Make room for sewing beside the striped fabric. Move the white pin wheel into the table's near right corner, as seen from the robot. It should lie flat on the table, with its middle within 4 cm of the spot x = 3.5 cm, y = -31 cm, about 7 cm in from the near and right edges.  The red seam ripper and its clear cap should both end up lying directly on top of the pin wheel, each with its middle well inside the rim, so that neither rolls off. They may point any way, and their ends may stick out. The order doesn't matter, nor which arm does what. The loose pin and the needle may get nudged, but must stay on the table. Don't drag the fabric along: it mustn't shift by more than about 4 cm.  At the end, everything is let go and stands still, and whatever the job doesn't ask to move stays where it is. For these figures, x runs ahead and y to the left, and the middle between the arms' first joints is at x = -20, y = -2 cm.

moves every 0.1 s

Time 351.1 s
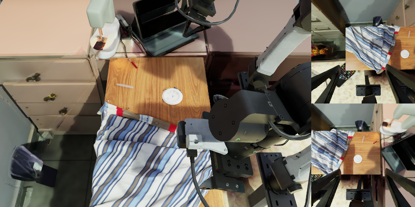C556 R519625401452588497497502600098 L523626297453588502498497600098

R499508498500500498500
R498516496500500496500
R495533492500500491500
R493545488501500489500
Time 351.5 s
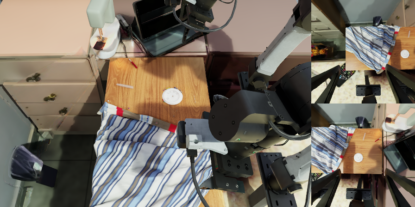C556 R518632399458591496496503600098 L523626297453588502498497600098

R492558486501501485500
R492563485501502483500
R492564486502503483500
R493564486502503483500
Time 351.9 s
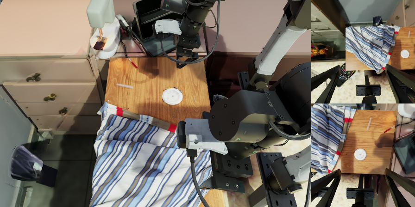C556 R516654394476597496495503600098 L523626297453588502498497600098

R494564488502503483500
R495564489502503484500
R497561491502503485500
R499556493502502486500
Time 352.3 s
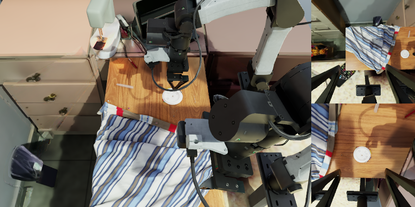C556 R514675390495600497496503600098 L523626297453588502498497600098

R500542497502502491500
R500532498501502495500
R501516499
R500508499
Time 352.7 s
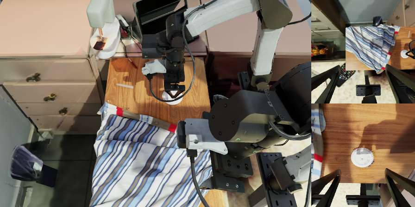C556 R514684390501600498497502600098 L523626297453588502498497600098

R500504499
R499503499
R500503499
R500503499
R500503499
R500502499
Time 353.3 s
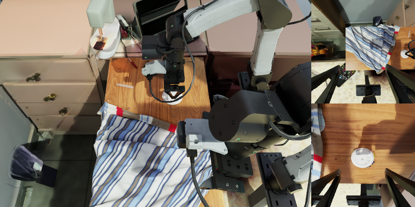C556 R514685390501600498498502600098 L523626297453588502498497600098

hold
hold
hold
hold
R500509500
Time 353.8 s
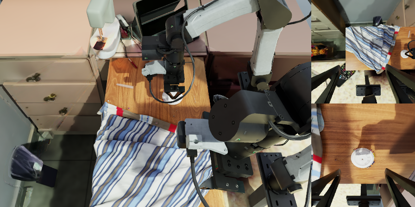C556 R514685390501600498498502600098 L523626297453588502498497600098

R501518499
R503526499
R504530499
R503524499
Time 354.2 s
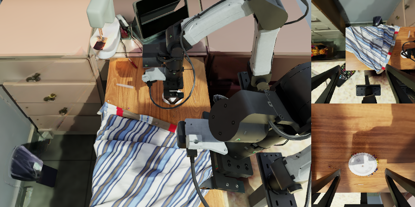C556 R514694389500600498498502600098 L523626297453588502498497600098

R503518499
R501510500
R501507500
R501504500
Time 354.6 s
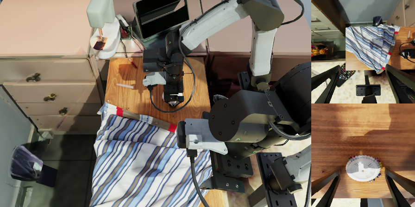C556 R514698389501600498498502600098 L523626297453588502498497600098

hold
hold
hold
hold
R500500500500500500468
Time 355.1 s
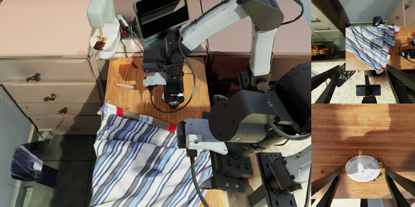C556 R514699389501600498498502600090 L523626297453588502498497600098

R500499500500500500468
R500499500500500500485
R500499500500500500492
R500499500500500500492
R500499500500500500492
R500492500
R500485500
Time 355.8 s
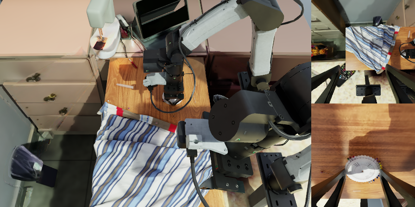C556 R515699389502600498498502600076 L523626297453588502498497600098

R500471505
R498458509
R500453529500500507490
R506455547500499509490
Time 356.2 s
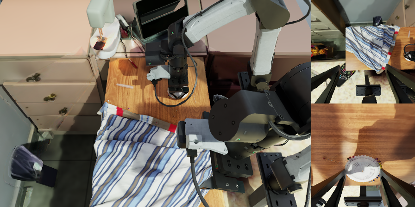C556 R520691394506600498500502600076 L523626297453588502498497600098

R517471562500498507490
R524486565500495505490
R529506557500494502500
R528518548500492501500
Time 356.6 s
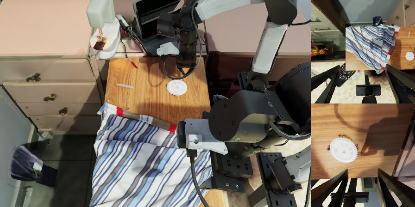C556 R527689415503600498504502600065 L523626297453588502498497600098

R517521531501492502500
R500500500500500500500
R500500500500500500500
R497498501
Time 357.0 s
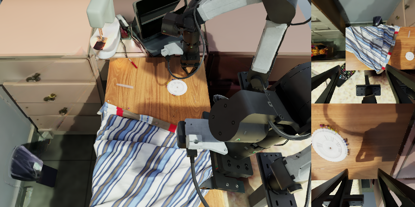C556 R530692418503600499502501600065 L523626297453588502498497600098

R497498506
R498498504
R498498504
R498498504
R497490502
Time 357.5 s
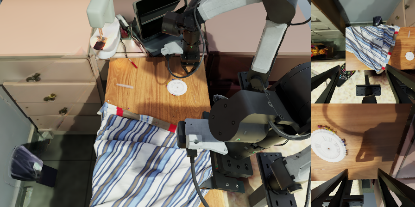C556 R530692419503600499503501600065 L523626297453588502498497600098

R495482499
R484477484500499503500
R472473471501498505500
R465479459501499506533
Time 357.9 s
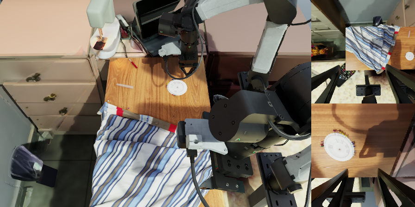C556 R527688413503600499499501600074 L523626297453588502498497600098

R465486456500501506533
R474497467499503504516
R482506478499504502500
R488504489499504502500
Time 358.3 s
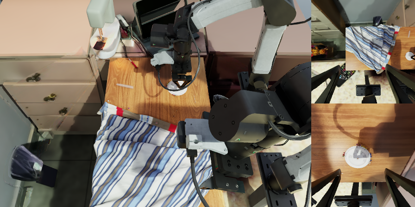C556 R521689403502600500498500600098 L523626297453588502498497600098

R492500493499503502500
R494497496499502502500
R494497496
R495497496
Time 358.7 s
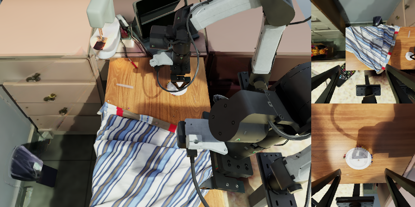C556 R520689403501600500500500600098 L523626297453588502498497600098

R495497496
R495497497
R495497497
R496497498
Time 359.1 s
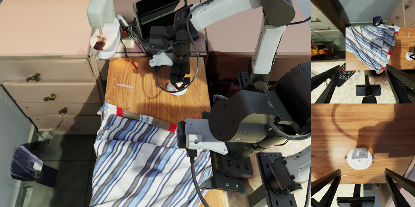C556 R520689402501600499500501600098 L523626297453588502498497600098

R496497499
R498498500
hold
hold
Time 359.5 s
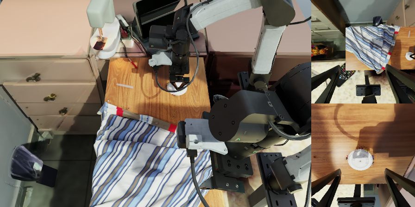C556 R519688402500600499500501600098 L523626297453588502498497600098

hold
R499507499
R498514497
R501521496
R508527496500500496500
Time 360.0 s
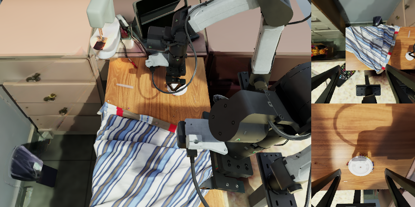C556 R515690401495600499500501600098 L523626297453588502498497600098

R514527496499500495500
R515524497499500494500
R514519498499500495500
R514516498500500495500
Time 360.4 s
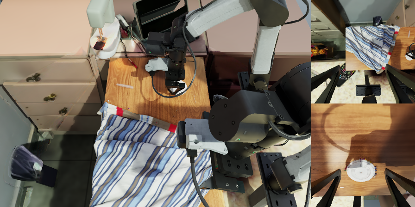C556 R515695401495600499500501600098 L523626297453588502498497600098

R515514498500500495500
R514512498500500495500
R514511499500500495500
R514510499500500495500
R513510499500500495500
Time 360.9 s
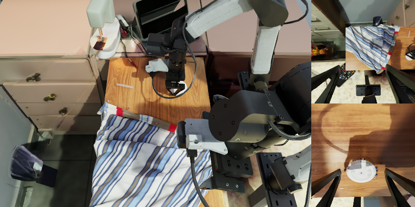C556 R515696401496600499500501600098 L523626297453588502498497600098

R513510499500500495500
R511508499500500496500
R507504500
R503501501
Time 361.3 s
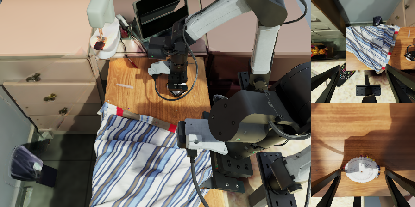C556 R518698400499600498500502600098 L523626297453588502498497600098

hold
hold
R501500501500500500469
R501500501500500500469
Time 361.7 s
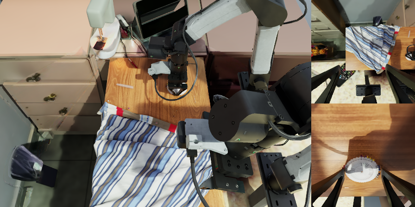C556 R518698400500600499500501600078 L523626297453588502498497600098

R501500501500500500485
R501500500500500500493
hold
hold
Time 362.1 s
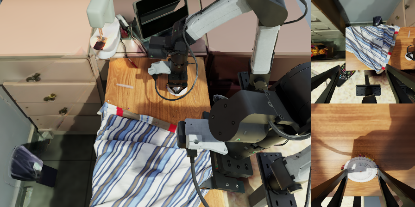C556 R518698401499600499500501600068 L523626297453588502498497600098

R502501499500500500531
R503500498500500500531
R504500497500500499515
R501498496
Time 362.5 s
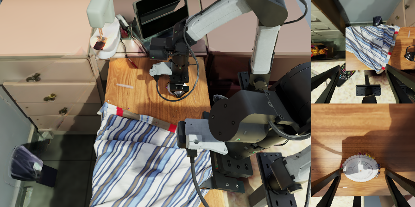C556 R520699400501600499500501600098 L523626297453588502498497600098

R499499497
R499501498
R498500499
R498500499
R498500499
R498500499
R498500499
R498500499
R498500499
R498500499
R498500499
R498500499
R498500499
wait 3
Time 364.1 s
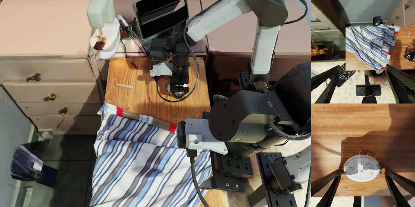C556 R520699400501600499500501600098 L523626297453588502498497600098

R499499499500501500469
R499499499500500500469
R500500500500500499485
R500499501500500499492
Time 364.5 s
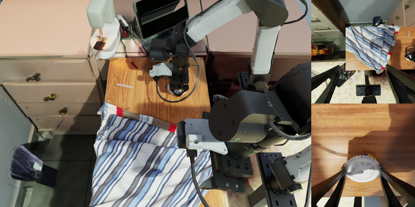C556 R520699399501600499500501600075 L523626297453588502498497600098

R499499501500500500492
R499499500500500500492
R500493501
R500487501
R501477508
R501467515
R502466531501499506490
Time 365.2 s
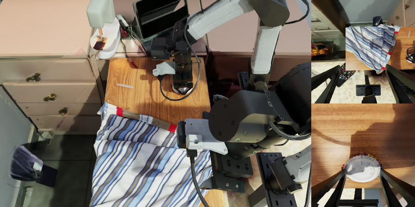C556 R525696401507600498502502600075 L523626297453588502498497600098

R505469545501499508490
R511483551501498507490
R515493550502495506490
R514504537501494504490
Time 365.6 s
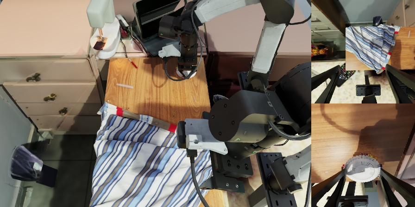C556 R529693417503600497506502600075 L523626297453588502498497600098

R512512524501493503490
R506512513501494502490
R505512507501495501490
R503509504501497501490
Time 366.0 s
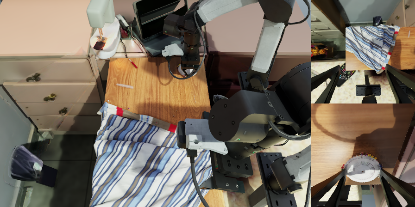C556 R531697421501600498502502600075 L523626297453588502498497600098

R503508503
R502504503
R502502504
R502501504
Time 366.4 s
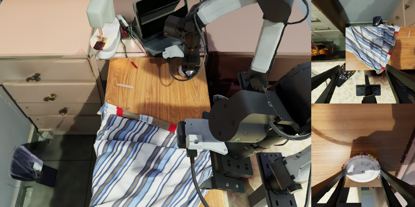C556 R531698420501600498501502600075 L523626297453588502498497600098

R501501504
R501500504
R501500504
R501500503
hold
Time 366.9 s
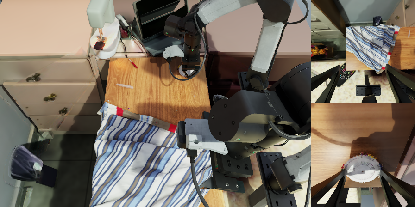C556 R531699421501600498501502600075 L523626297453588502498497600098

hold
hold
hold
R500499500500500500524
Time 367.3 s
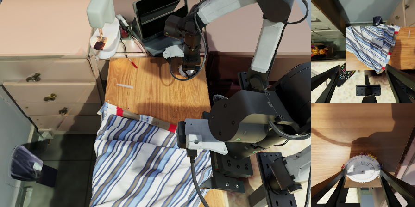C556 R531699421501600498500502600079 L523626297453588502498497600098

R500498500500500500524
R500496500500500500515
R500494500
R499485501
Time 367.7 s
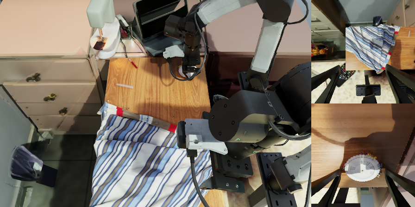C556 R532699421502600498500502600098 L523626297453588502498497600098

R498477501
R485467501501500503500
R471459501503501506500
R450464494503504508500
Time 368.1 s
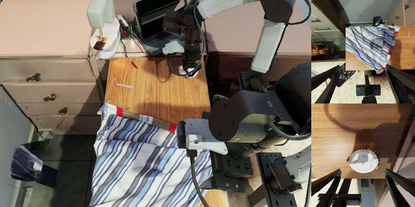C556 R530691420503600497500503600098 L523626297453588502498497600098

R436471485503507508500
R428482480502511507460
R430491477500514505460
R430494476500515505460
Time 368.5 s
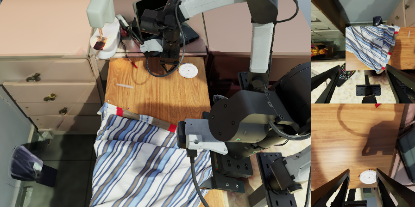C556 R508687414496600500505500600053 L523626297453588502498497600098

R429494476500515506472
R429494475500515506483
R429495475500515506500
R433498476500514506500
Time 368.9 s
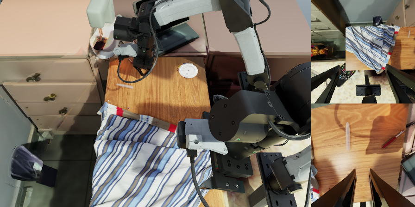C556 R485686407490600500516501599031 L523626297453588502498497600098

R438500478501513505500
R454503484501511503500
R466505488501508503500
R482503493501505502500
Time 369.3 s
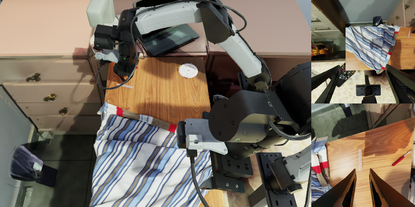C556 R471689402488599501524502597031 L523626297453588502498497600098

R490499495501503501500
R493497496
R493496496
R494498496
